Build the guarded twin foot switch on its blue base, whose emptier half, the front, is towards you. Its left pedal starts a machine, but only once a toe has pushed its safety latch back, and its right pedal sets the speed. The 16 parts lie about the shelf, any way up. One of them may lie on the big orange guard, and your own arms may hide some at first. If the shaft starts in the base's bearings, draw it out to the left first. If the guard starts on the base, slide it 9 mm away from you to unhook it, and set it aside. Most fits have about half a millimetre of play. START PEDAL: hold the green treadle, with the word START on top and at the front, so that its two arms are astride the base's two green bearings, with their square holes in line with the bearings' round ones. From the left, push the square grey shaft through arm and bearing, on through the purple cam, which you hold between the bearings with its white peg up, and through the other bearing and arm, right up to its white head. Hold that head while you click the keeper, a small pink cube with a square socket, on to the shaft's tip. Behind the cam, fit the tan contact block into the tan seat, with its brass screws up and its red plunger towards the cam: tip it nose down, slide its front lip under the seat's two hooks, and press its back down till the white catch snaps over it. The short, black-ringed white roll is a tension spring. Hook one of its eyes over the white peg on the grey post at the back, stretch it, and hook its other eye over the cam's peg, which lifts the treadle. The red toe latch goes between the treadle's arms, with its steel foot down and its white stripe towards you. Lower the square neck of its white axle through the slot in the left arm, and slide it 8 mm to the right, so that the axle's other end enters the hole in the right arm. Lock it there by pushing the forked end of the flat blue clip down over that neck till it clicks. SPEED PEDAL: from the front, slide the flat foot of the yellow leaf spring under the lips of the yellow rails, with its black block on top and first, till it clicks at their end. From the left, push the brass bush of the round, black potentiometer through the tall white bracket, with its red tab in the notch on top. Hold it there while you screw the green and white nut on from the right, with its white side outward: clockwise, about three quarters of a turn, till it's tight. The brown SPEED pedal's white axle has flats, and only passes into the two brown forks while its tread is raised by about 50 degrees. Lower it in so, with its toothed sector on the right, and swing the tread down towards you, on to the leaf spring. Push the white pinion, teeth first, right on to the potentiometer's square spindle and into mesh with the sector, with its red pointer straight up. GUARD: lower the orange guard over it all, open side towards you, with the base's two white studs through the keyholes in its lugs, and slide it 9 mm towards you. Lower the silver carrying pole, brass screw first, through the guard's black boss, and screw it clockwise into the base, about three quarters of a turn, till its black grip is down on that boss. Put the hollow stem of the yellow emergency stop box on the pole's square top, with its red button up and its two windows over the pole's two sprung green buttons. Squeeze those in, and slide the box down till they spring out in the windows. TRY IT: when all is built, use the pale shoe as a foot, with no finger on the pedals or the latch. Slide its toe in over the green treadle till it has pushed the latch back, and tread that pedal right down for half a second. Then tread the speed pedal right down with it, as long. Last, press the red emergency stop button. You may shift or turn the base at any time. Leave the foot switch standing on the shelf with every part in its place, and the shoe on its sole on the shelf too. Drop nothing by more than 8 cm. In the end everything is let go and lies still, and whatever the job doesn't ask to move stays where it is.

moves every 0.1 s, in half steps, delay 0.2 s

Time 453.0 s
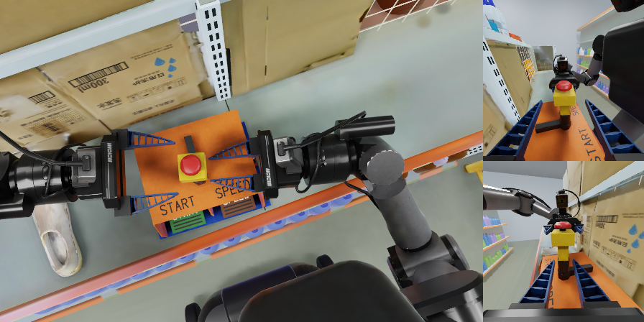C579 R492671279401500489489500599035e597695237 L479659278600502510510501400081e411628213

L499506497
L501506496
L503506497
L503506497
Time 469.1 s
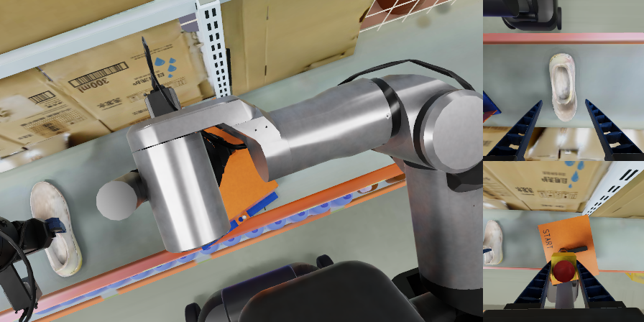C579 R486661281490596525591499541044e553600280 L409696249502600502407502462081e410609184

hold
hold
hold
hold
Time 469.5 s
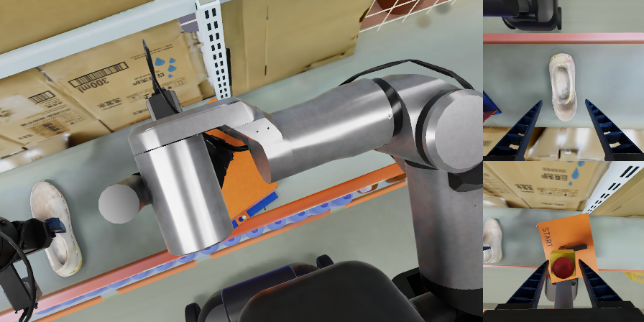C579 R486661281491597524591498542059e554600280 L409696249502600502407502462081e410609184

R499486497
R502476494
R502470492
R502470494
R502470494
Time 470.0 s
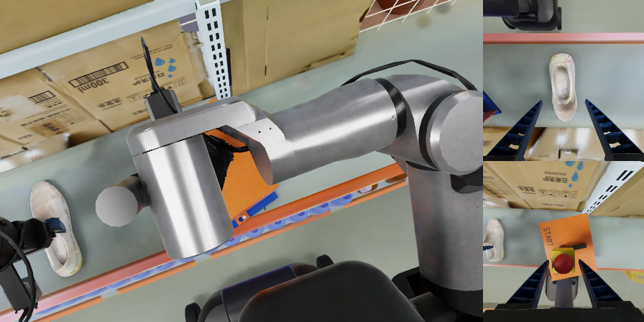C579 R487658280490596524591499542059e554599279 L409696249502600502407502462081e410609184

R502470492
R502470492
R502476494
R501486498
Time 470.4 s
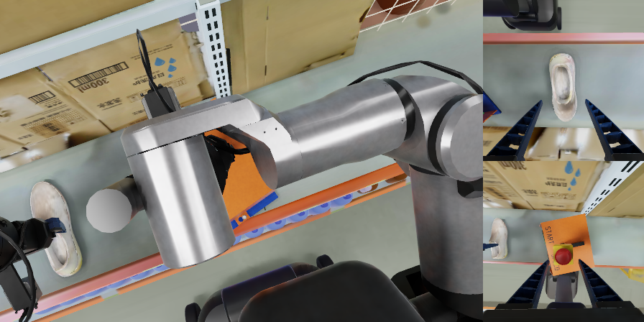C579 R487651278490596524591499542059e554596278 L409696249502600502407502462081e410609184

R500496500
hold
hold
L499500502
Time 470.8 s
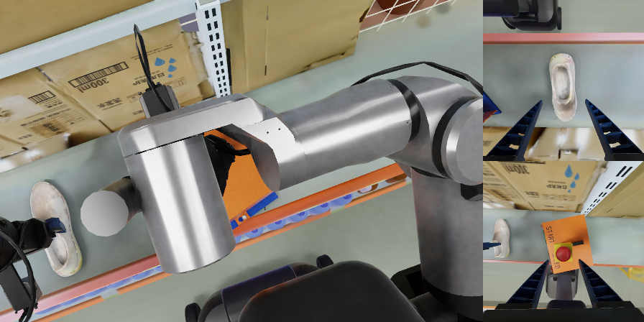C579 R487650278490596525591499542059e554595277 L409696249502600502407502462081e410609184

L501502504497502501500
hold
hold
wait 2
L497506501
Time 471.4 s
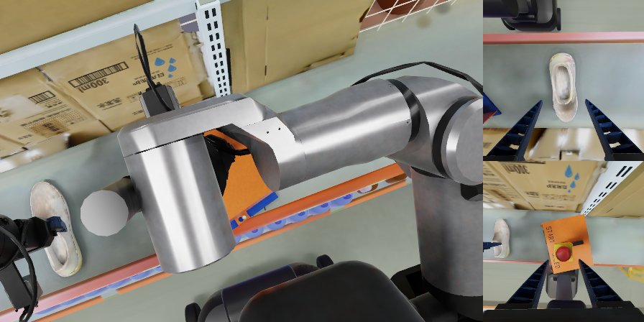C579 R487650278490596524591499541059e554595277 L409697250501600501407502463081e410609185

L494514505
L497524503
L500530500
L501530498
L501518496
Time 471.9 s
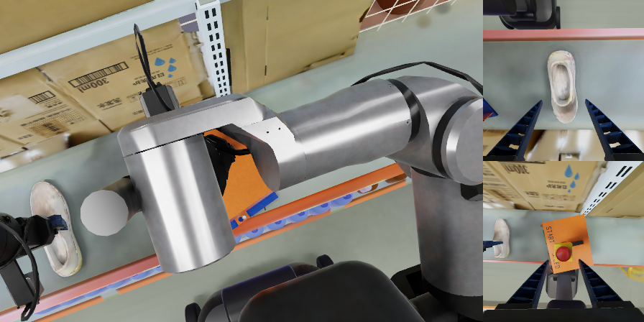C579 R487650278490596524591499541059e554595277 L408700251501600501407501463081e409609186

L501518496
L503520499
L503524499
L503520499
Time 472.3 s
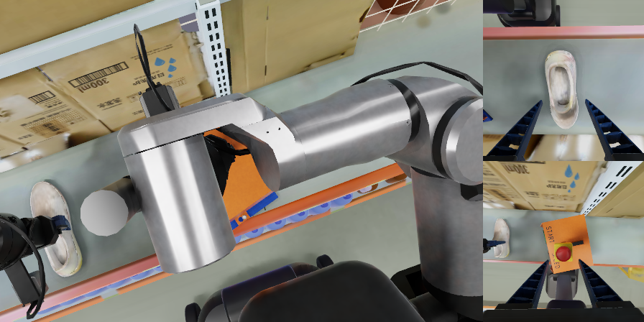C579 R487650278490596524591499541059e554595277 L408704251501600501407501463081e409610187

L501514498
L501514498
L501516498
L501516498
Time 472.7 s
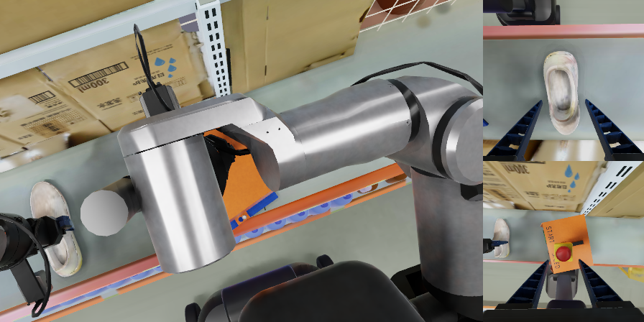C579 R487650278490596524591499541059e554595277 L408707251501600501407501463081e409611188

L501514498
L500512500e497512497
L501512498e497512497
L503512499
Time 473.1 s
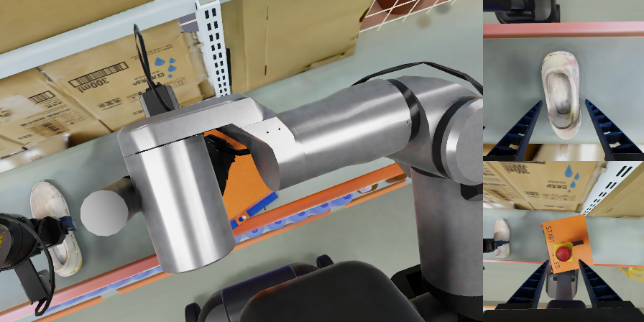C579 R487650278490596524591499541059e554595277 L408709251501600501407501463081e409612189

L503510499
L502504501502500501460
L500502500502500501460
L499502497500500500460
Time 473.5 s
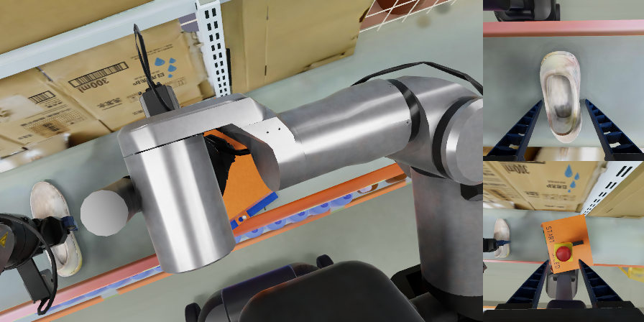C579 R487650278490596524591499541059e554595277 L409711251501600501407501463075e408613189

L499502497500500500460
L501502498500500500460
L499502497500500500460
L499490497
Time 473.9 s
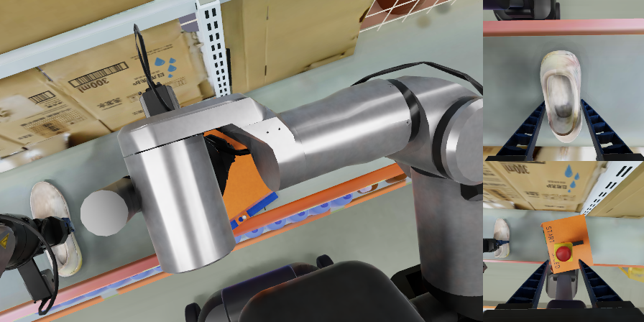C579 R487650278490596524591499541059e554595277 L409711251501600502407501463064e408613189

L499478497
L502478501
L503490503
L501496503
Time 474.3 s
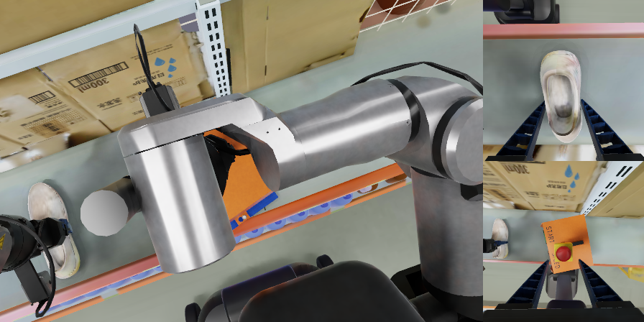C579 R487650278490596524591499541059e554595277 L408709250500600501407501463064e408613188

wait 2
L503498503501502498490e500500500
L511496505501512498490e499500502
L517494507501526498490e501500504
L526494510501538498490e501498504
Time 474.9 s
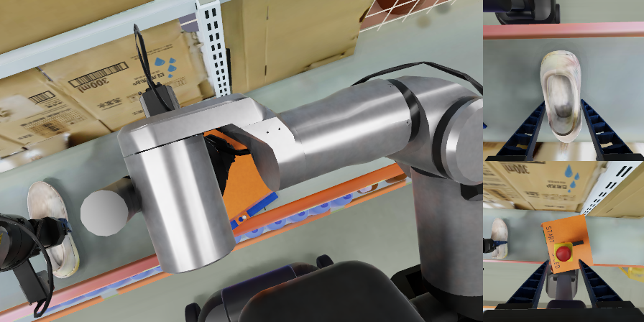C579 R487650278490596524591499541059e554595277 L409708251501600501406502465064e408612188

L533490515503548499490e500498506
L539488516504556499490e502498507
L541486515504562499490e501498509
L543486516504564499490e501498511
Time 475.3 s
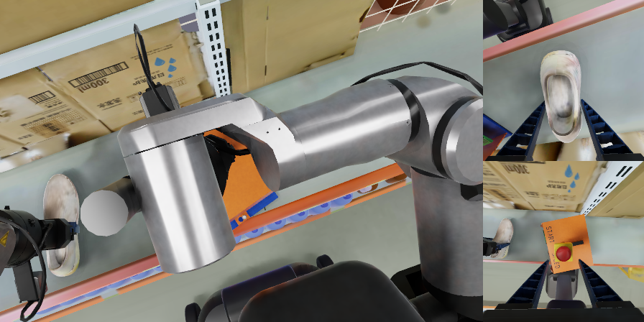C579 R487650278490596524591499541059e554595277 L414707253502600502400502495064e409612189

L545484516504566499490e501498511
L544484514504566499490e501498511
L543484511504562499490e501498511
L539486508504558499490e501498511
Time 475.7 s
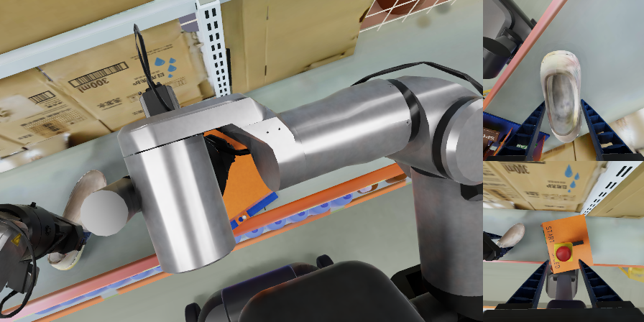C579 R487650278490596524591499541059e554595277 L422704256504600503409502542064e409612191

L536488507504552501490e501498509
L528490505502542501490e501498509
L522492505502532501490e502498507
L514494502502518501490e501498503
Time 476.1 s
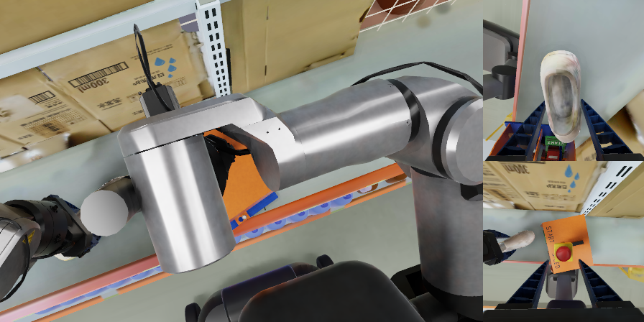C579 R487650278490596524591499541059e554595277 L429701257505600504433500574064e409611192

L506498500500508500490e500500500
hold
hold
hold
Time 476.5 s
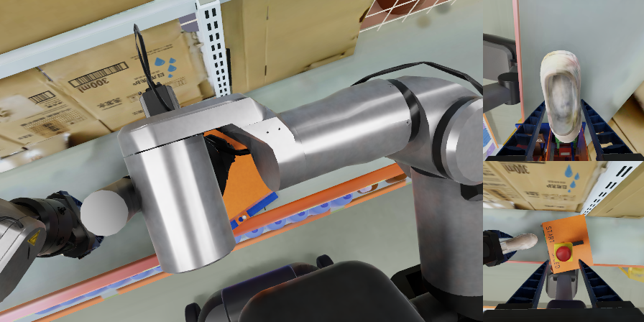C579 R487650278490596524591499541059e554595277 L431700258505600504442500582064e409611193

hold
L510502507
L521502515
L526502519503500499490
L523500520
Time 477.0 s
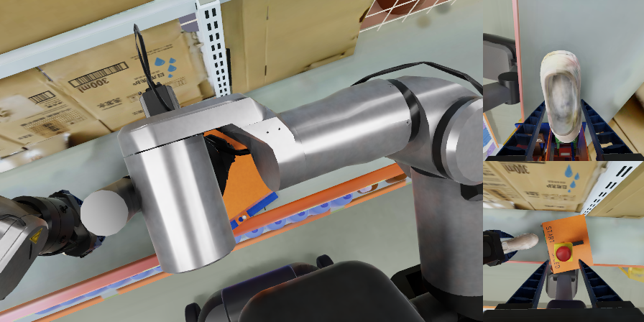C579 R487650278490596524591499541059e554595277 L433701258506600503442500582064e409611194

L523500520
L525500520
L518498516
L518498516502502501490
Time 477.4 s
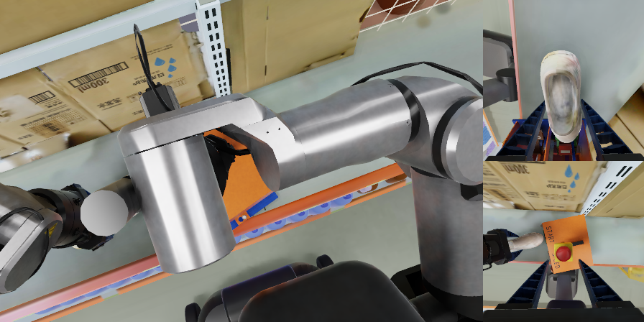C579 R487650278490596524591499541059e554595277 L438701262506600504442500582064e410612199

L519500519
L523500520
L523500522503502499490
L524500522
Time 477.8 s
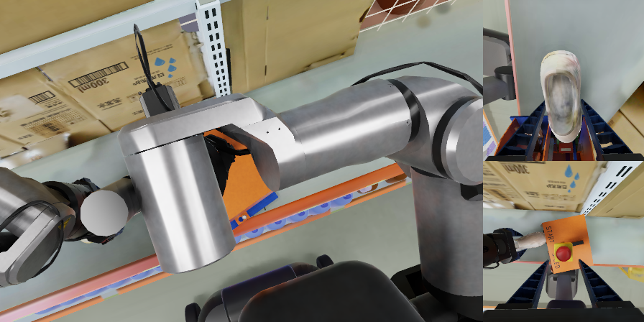C579 R487650278490596524591499541059e554595277 L442702264506600504443500582064e411612203

L525500520
L518498516
L512498514
L512498514
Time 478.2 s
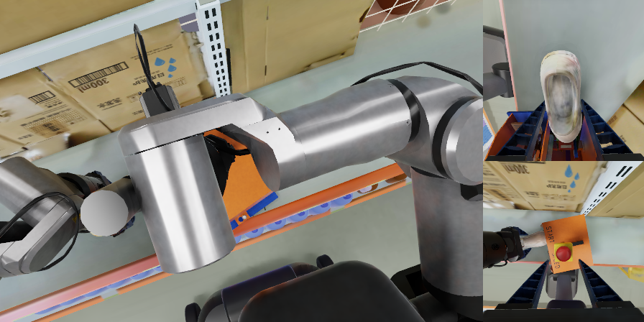C579 R487650278490596524591499541059e554595277 L446702267507600504443500582064e412613207

L514498515
L514498515
L515498513
L515498513
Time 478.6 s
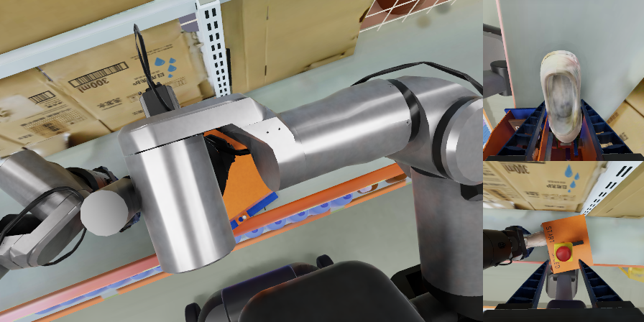C579 R487650278490596524591499541059e554595277 L449702270507600505443500582064e413613210

L510506509
L503512505
L499512502
L500512500
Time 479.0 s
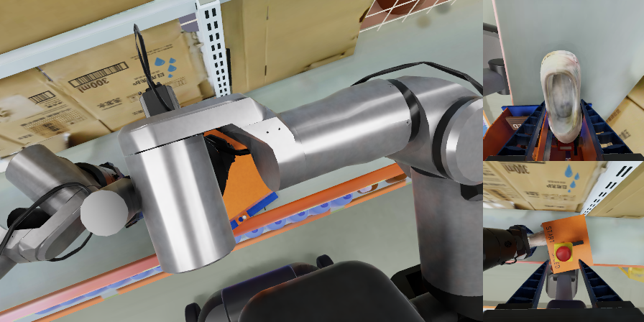C579 R487650278490596524591499541059e554595277 L451703272507600505443500582064e414614213

L500514500
L500514500
L500510500
L500508500
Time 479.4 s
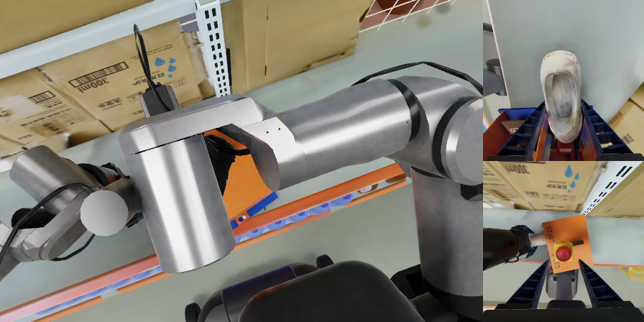C579 R487650278490596524591499541059e554595277 L451705272507600505443500582064e414615213

L498510499
L498512499
L498512499
L500508500
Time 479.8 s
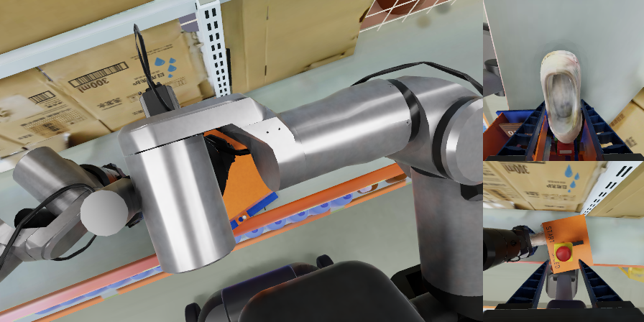C579 R487650278490596524591499541059e554595277 L451707272507600505443500582064e413615214

L500508500
L498510499
L498512499499500502490
L498508499
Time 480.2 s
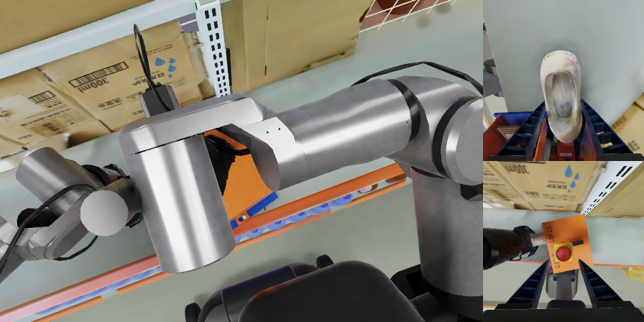C579 R487650278490596524591499541059e554595277 L452708272507600505443500582064e414616214

L500508500
L498510499
L498512499499500502490
L499512497
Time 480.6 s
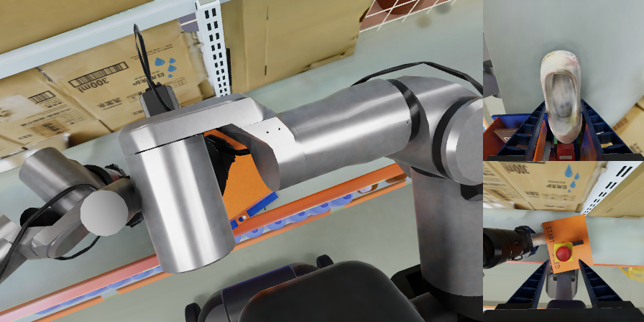C579 R487650278490596524591499541059e554595277 L451709272506600505443499582064e414616215

L499512497
L498512499
L499512497
L499510497
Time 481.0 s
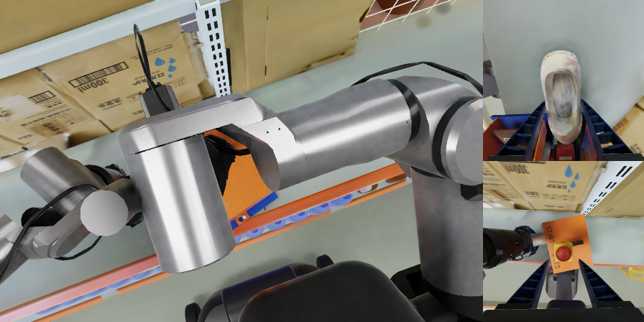C579 R487650278490596524591499541059e554595277 L451709272506600505443499582064e414616214

L499510497
L499510497
L499510497
L499510497
L499510497
L499510497
L499510497
L499510497
L499510497
L499510497
L499510497
L499510497
L499510497
L499510497
L499510497
L492502493
L487492489
L479486485
L481480486
L483476488
L485476489503500499490
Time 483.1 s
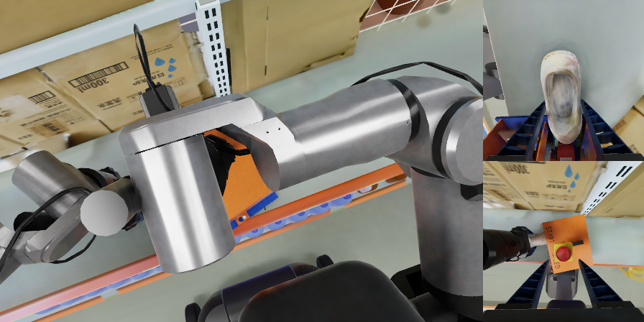C579 R487650278490596524591499541059e554595277 L448707269505600504443500582064e413615211

L486480491
L483488488
L478494485
L476496484
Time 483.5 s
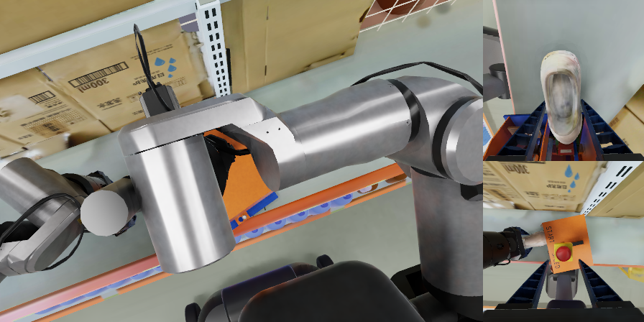C579 R487650278490596524591499541059e554595277 L446704267506600505444499583064e411614207

L476500482
L475500480
L475500480
L476500482
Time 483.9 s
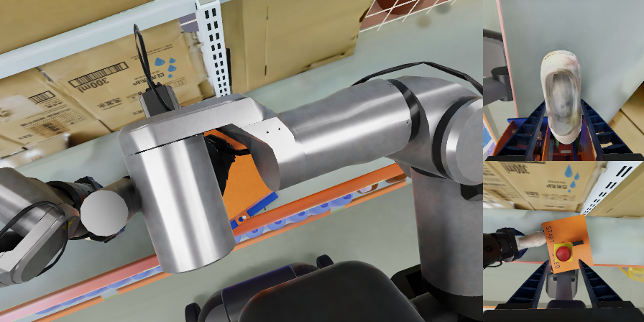C579 R487650278490596524591499541059e554595277 L440703264506600505444499583064e410613202

L481502486
L493502481
L504500474
L507500471
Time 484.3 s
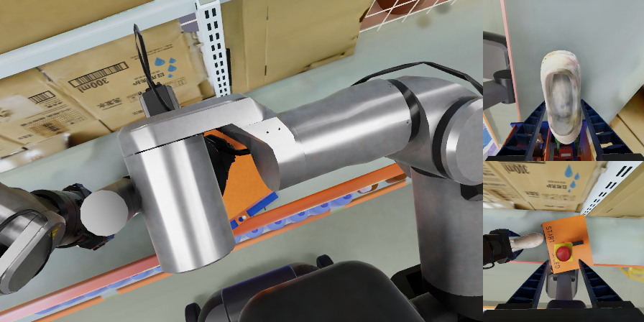C579 R487650278490596524591499541059e554595277 L437703261506600505444499583064e409612198

L507500471
L507502471
L505502470
L503500476
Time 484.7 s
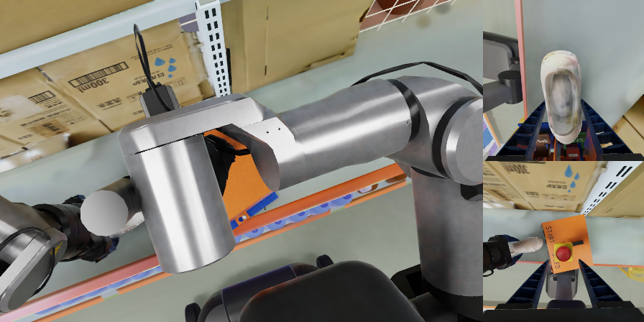C579 R487650278490596524591499541059e554595277 L438703255506600505444499583064e409611193

L508500480
L513500479
L516500476
L516500476
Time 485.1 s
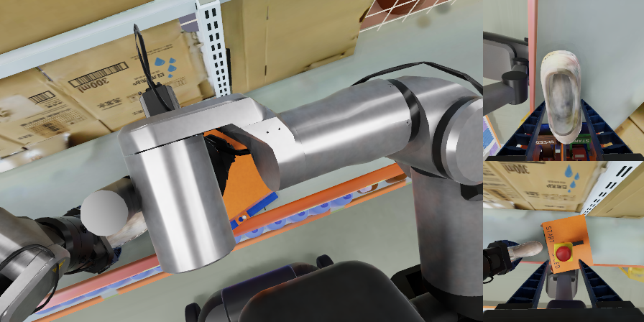C579 R487650278490596524591499541059e554595277 L440703251506600505443499582064e409611189

L516500476
L515500478
L517500478
L514500481
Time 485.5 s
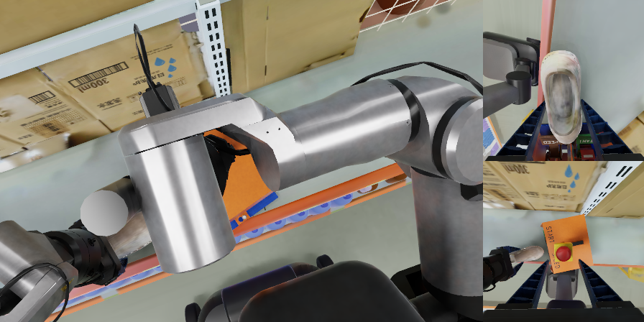C579 R487650278490596524591499541059e554595277 L444703245506600505443499582064e409610186

L518500489
L523500493
L529500494
L530498497
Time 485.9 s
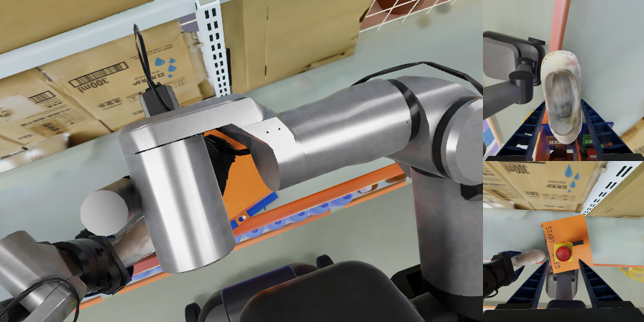C579 R487650278490596524591499541059e554595277 L448704242506600505443500582064e409610186

L530498497
L528498496
L526500504
L525500514
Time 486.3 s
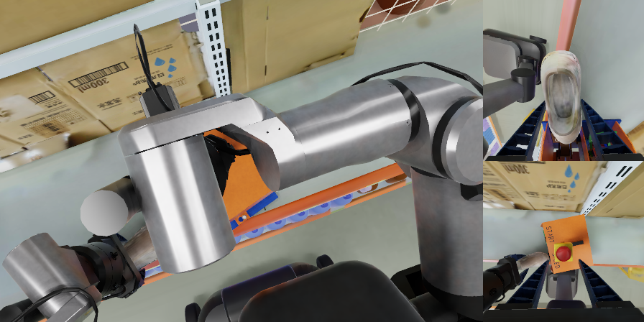C579 R487650278490596524591499541059e554595277 L453704241506600505443500582064e409610188

L524500518
L523498520
L521498519
L519498519
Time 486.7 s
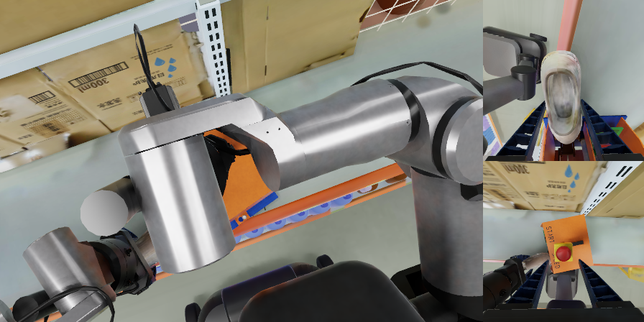C579 R487650278490596524591499541059e554595277 L459704243506600505443500582064e410611195

L516500516
L514500515
L515498513
L510498509
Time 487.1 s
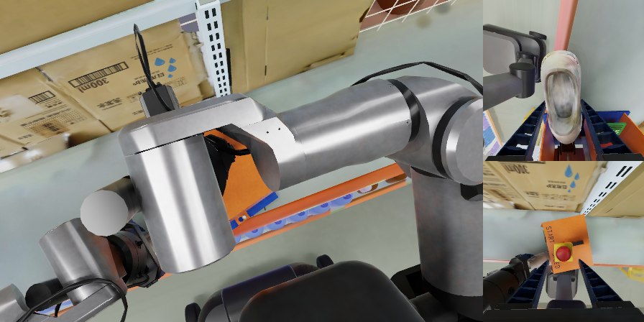C579 R487650278490596524591499541059e554595277 L462704245506600505443500582064e410611200

L503504505
L499510504
L499514502
L500510500
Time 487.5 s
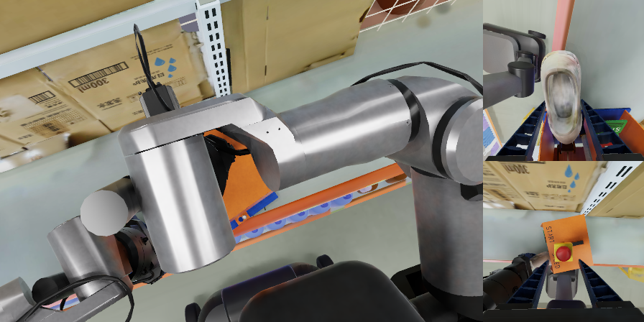C579 R487650278490596524591499541059e554595277 L463704247506600505444499583064e411612202

L500510500
L500510500
L501510498
L500510500
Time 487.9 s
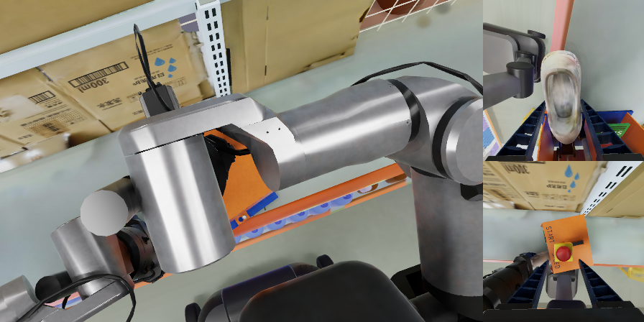C579 R487650278490596524591499541059e554595277 L463707247506600505444499583064e411613203

L500510500
L500510500
L501510498
L501510498
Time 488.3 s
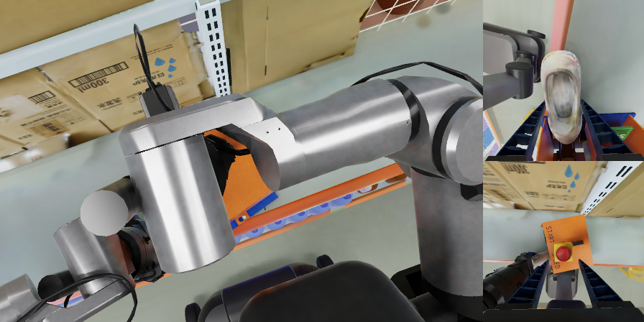C579 R487650278490596524591499541059e554595277 L463708247506600506444499583064e411613204

L501508498
L501508498497500501490
L501510498
L501510498
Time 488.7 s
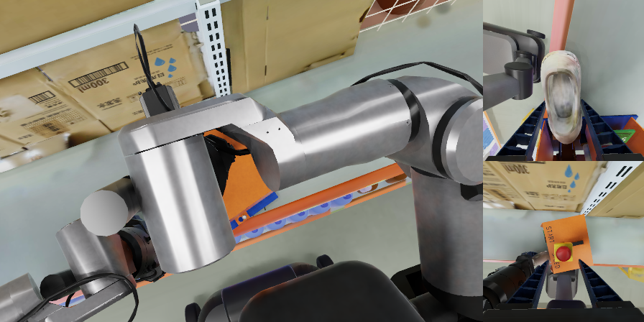C579 R487650278490596524591499541059e554595277 L463710247506600505444499583064e411614204

L501510498
L501510498
L501508498
L501508498
L501508498
L501508498
L501508498
L501508498
L501508498
L501508498
L501508498
L501508498
L501508498
L501508498
L501508498
L501508498
L501508498
L501508498
